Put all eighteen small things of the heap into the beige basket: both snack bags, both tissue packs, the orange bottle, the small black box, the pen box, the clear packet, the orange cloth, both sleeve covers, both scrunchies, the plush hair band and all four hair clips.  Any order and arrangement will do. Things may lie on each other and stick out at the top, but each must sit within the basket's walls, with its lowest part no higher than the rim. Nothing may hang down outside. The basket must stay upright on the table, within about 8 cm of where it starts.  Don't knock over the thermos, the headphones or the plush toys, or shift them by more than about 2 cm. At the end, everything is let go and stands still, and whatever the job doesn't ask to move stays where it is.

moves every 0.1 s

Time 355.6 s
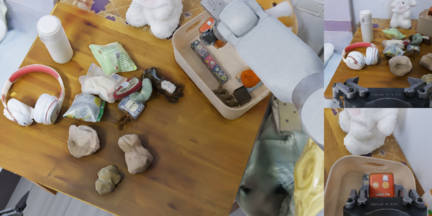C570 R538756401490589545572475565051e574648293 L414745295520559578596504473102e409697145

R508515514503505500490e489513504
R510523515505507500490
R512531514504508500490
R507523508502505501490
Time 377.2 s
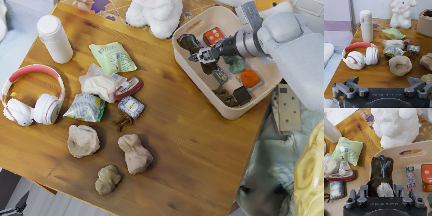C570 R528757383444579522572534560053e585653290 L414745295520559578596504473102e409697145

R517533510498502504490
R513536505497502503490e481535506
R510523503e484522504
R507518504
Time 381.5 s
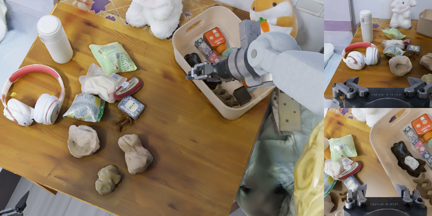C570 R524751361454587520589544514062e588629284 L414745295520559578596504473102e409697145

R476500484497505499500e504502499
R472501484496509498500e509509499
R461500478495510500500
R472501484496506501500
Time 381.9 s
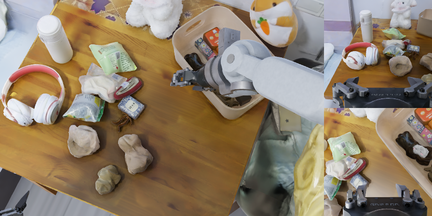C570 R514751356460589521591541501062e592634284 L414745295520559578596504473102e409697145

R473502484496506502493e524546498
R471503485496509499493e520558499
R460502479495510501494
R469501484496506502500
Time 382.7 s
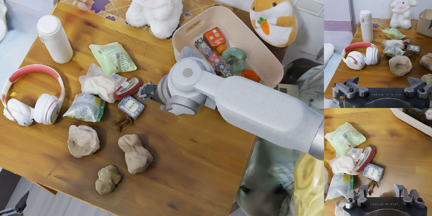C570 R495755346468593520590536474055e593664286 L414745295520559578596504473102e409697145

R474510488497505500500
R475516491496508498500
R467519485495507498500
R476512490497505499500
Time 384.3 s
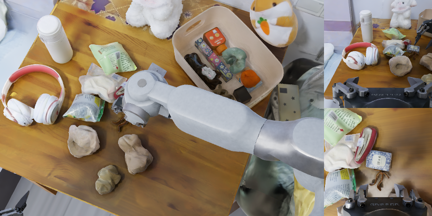C570 R478772342476596515586528457055e573678291 L414745295520559578596504473102e409697145

R499501499
R498501499
R498501499
R498501498
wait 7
R498492494505502501500
R496484488509504502500
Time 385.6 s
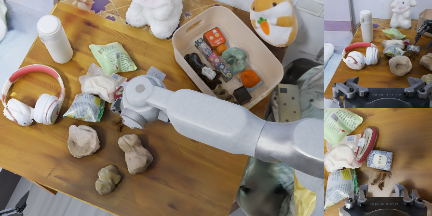C570 R477770341475595520584531456055e574678291 L414745295520559578596504473102e409697145

R493486483511506500494
R491491484512508497494
R490510493510508495500
R491524503508506495500
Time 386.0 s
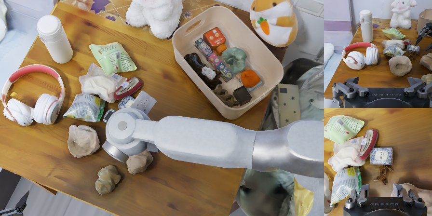C570 R473770338482591537580535452050e571678291 L414745295520559578596504473102e409697145

R499527511506506495500
R502522511504504497500
R500517510502502499500
R502515509
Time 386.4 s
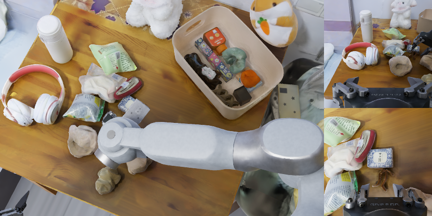C570 R472778340487590542579535450050e564678292 L414745295520559578596504473102e409697145

R501511508501501499500
R501509507
R500507506
R501507506501501499500
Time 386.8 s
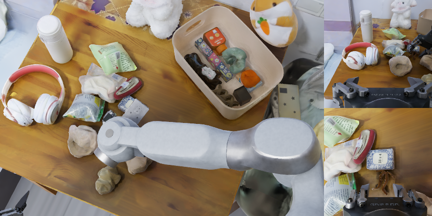C570 R472783343488590543579535450050e561678293 L414745295520559578596504473102e409697145

R501506505
R501506505
R501505505
R502503503500501499460
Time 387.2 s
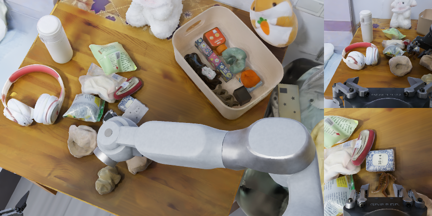C570 R472785344489590543579535449045e559678293 L414745295520559578596504473102e409697145

R501501501500500500460
R501500501500500500460
R502500501500500500474
R502500502500501500474
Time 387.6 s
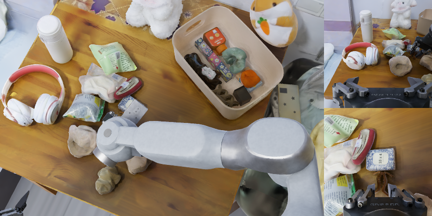C570 R472785344488590543579535449027e559678293 L414745295520559578596504473102e409697145

R502500502500501500474
R502500502
R502500502
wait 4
R501485500500499499490
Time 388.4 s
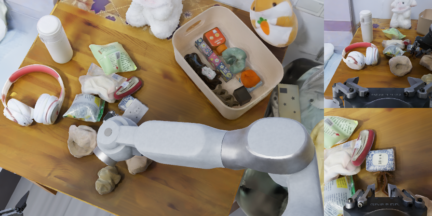C570 R473784344489590543579534449027e560677293 L414745295520559578596504473102e409697145

R502470500
R510456507500492499490e527481501
R521452512499486499490e541480498
R536458519498485499490
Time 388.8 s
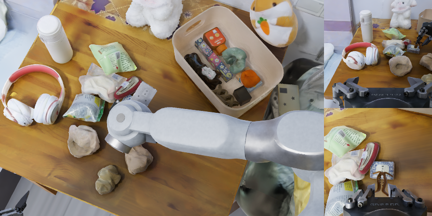C570 R478771346487591540585531457026e568671293 L414745295520559578596504473102e409697145

R540463521499483498490
R538472519499485498490e539485490
R533479517500487498490e532493489
R527485513499488499490
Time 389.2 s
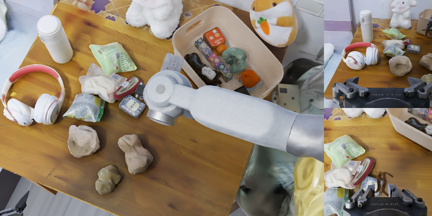C570 R494760353481592534594527479026e585663289 L414745295520559578596504473102e409697145

R528486515500488500490
R531485518500488499490
R532489516500489499490
R530489516501488499490
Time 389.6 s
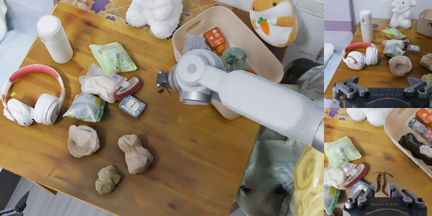C570 R506755359475592529596527496026e593658286 L414745295520559578596504473102e409697145

R532490515500487499490
R530490516500489499490
R531491517501490499490e507480496
R532493516501488500490e504476497
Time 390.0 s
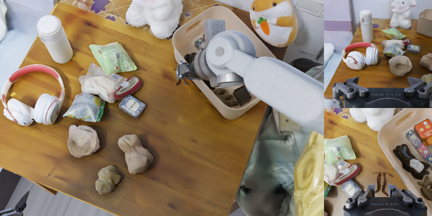C570 R516752363471593525596527511026e597654284 L414745295520559578596504473102e409697145

R535493517501488499490
R536496517501489499490
R536498517501488498490
R539499518502488497490e466462508
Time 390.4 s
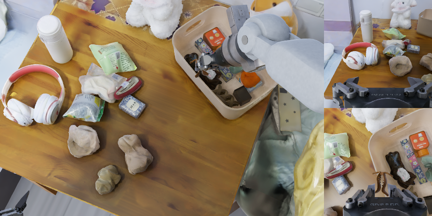C570 R530750369465592519591528531026e591638285 L414745295520559578596504473102e409697145

R539504519502489497490
R537510518502489497490
R533514516501489499490
R520510510500493500490e484507508
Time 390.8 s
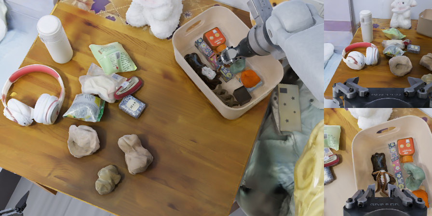C570 R544753375464592515585526545026e586639288 L414745295520559578596504473102e409697145

R514517509501494500490e481511510
R513527507502491499490
R517534506501491500490
R511523504500494500490
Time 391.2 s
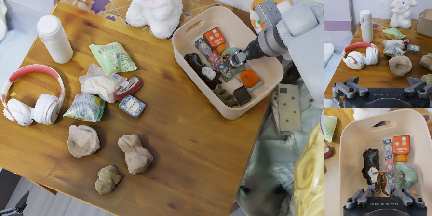C570 R549761377461591513580526554026e581646291 L414745295520559578596504473102e409697145

R504518504
R498517503
R497520499
R497517499e490511504
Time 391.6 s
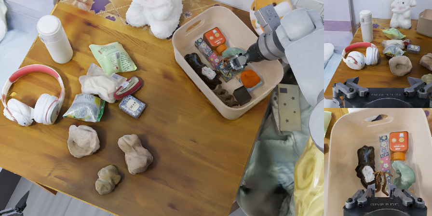C570 R551769379461591513579526555026e579654292 L414745295520559578596504473102e409697145

R498513500e490508503
R499511499
R498509499500498500490
R497508499
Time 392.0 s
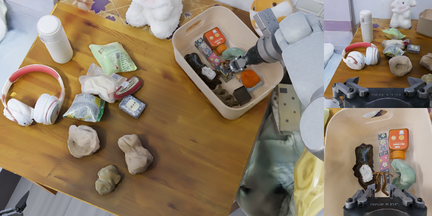C570 R551772379461591513579526556026e577657293 L414745295520559578596504473102e409697145

R498509499
R497508499
R497506499
R496503499
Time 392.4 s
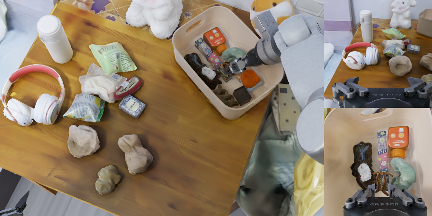C570 R552775379461591513579526556026e576659293 L414745295520559578596504473102e409697145

R497501499
R497501499
R497501499
R497501499
R497500499
R498500500
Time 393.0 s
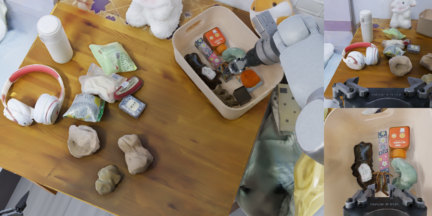C570 R551775379461591512578526557026e576660293 L414745295520559578596504473102e409697145

hold
hold
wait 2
R500500500500500500516
R500500500500500500516
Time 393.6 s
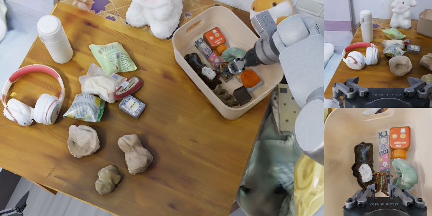C570 R551775379461591512578526557031e576660293 L414745295520559578596504473102e409697145

R500500500500500500515
R500500500500500500506
hold
hold
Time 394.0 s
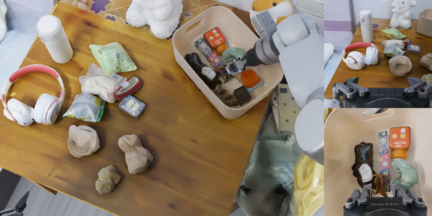C570 R551775379461591512578526557041e576660293 L414745295520559578596504473102e409697145

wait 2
R505487497501499500500
R511473495501498499500
R509462493505492498500
R500461490508486498500
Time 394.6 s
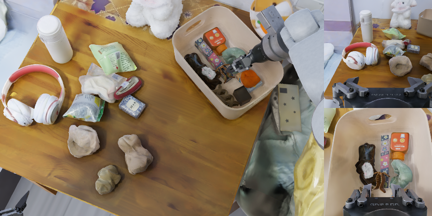C570 R553765377462592514573521565041e580648291 L414745295520559578596504473102e409697145

R485469485508484498500
R478476485508484497500
R472483484508483497500
R470487485508483496500
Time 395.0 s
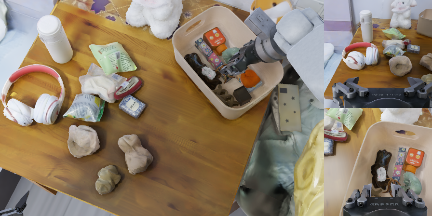C570 R545756373463592517557508582041e580633289 L414745295520559578596504473102e409697145

R470490486507483496500
R470491487508483497500e499486496
R471493489508483496506e502489496
R468493488508484498506
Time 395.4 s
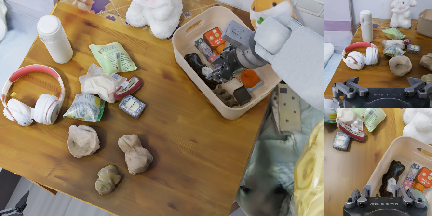C570 R535753368465592519535495593044e578627287 L414745295520559578596504473102e409697145

R468493490508484497506
R470495489508483496500
R470496490508483496500e496493499
R472497490508484496500e500496499
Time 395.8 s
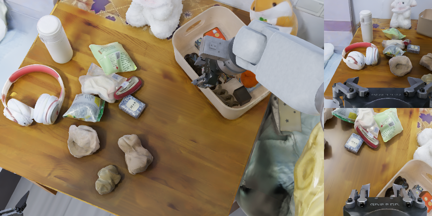C570 R524752366466592521511481598048e575624287 L414745295520559578596504473102e409697145

R468496490508484497500
R469497490508483496500
R467498490508483496505e493498501
R468499491508484496505e497502502
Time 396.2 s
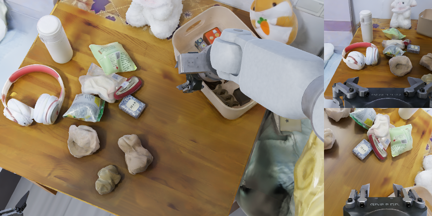C570 R513751363467591525486470594051e571622288 L414745295520559578596504473102e409697145

R467501491508484496500
R467503492508484496500
R465506492508483495500e490509506
R466508495508484495500e493514507
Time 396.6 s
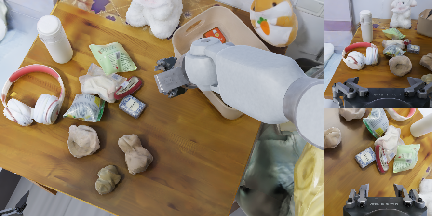C570 R501753361468591528462461584053e567624289 L414745295520559578596504473102e409697145

R465515496507485497500
R470518500507486496500
R480515501505490497500e494520507
R488513504503495498500e505524506
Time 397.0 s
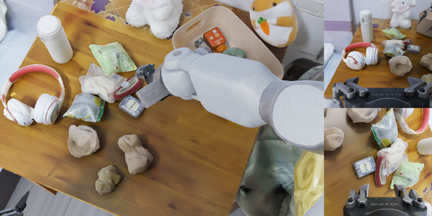C570 R491758361468590530446457572053e562630292 L414745295520559578596504473102e409697145

R492513505501498500500
R492512505
R493510504501498500500e505520504
R495509504e510522503
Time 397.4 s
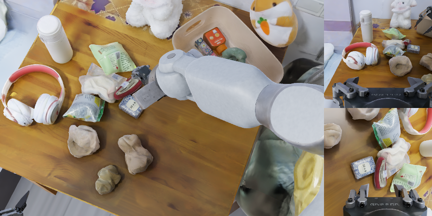C570 R489764363468590531443456569053e563638294 L414745295520559578596504473102e409697145

R495507503500500501500
R497505504
R496505503501499500500e507516501
R495506502e509519501
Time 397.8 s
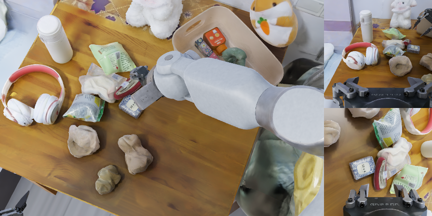C570 R488766364469590531442456568053e564643295 L414745295520559578596504473102e409697145

R496505501500500501500
R499501502
hold
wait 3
R500511508499501501500
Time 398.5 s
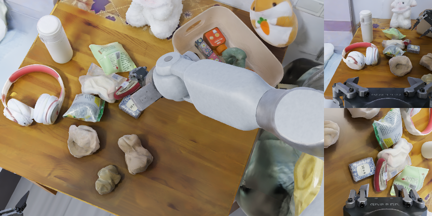C570 R487768365468590531442456568053e566646295 L414745295520559578596504473102e409697145

R501522513498503502500
R502520510498503501500
R498517506
R493515506e496522501
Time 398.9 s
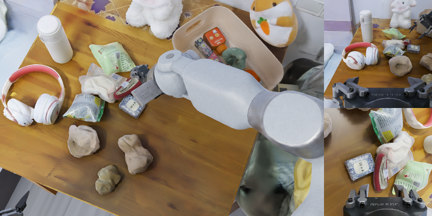C570 R487775369468590531444456570053e563654296 L414745295520559578596504473102e409697145

R493516504e496523500
R493513503
R496510504
R495508502
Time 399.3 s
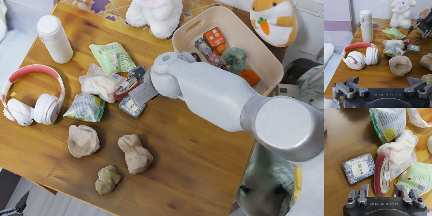C570 R485780371468590530445456571053e561661296 L414745295520559578596504473102e409697145

R496507502
R497507502
R497508501
R497508501
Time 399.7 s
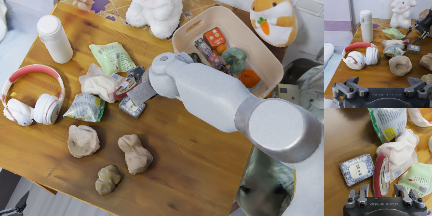C570 R484782372467589531445456571053e559663296 L414745295520559578596504473102e409697145

R498505500500499500460e501508499
R500502499500499500460e503506499
R500500499500501501460
R501501499500500500466
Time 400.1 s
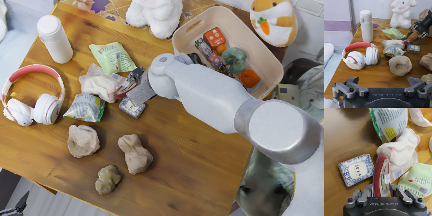C570 R483783372467589531445455570034e559665296 L414745295520559578596504473102e409697145

R500501499499500500466
R500501499499500500466
hold
hold
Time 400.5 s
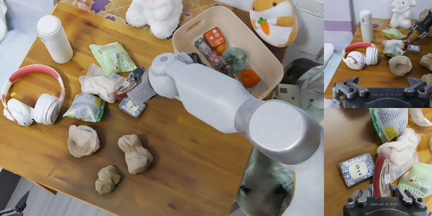C570 R483783372467589530445456571034e559664296 L414745295520559578596504473102e409697145

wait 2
R499486499
R500471499
R504453504499505501490
R510445507497511501490
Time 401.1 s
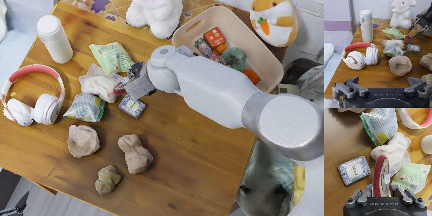C570 R484772371469590530448458574034e563657296 L414745295520559578596504473102e409697145

R517447510495514501490
R522454512495516501490
R530466515495517501490
R531475514495516501490
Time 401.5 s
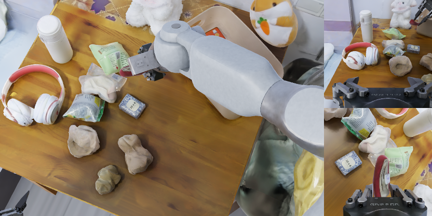C570 R491757374473592529464463586034e568649295 L414745295520559578596504473102e409697145

R524484512497511501490
R525488514498512501490
R531490514496515501490
R526492513498512500490
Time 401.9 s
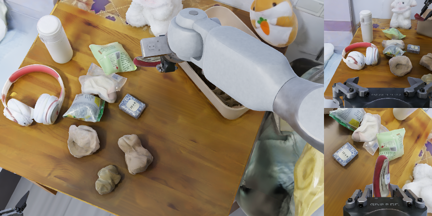C570 R501753377478594527481468593034e572647294 L414745295520559578596504473102e409697145

R527493515498512500490
R530496514497515501490e509505498
R527497513498512501490e509505498
R527500512498512501490
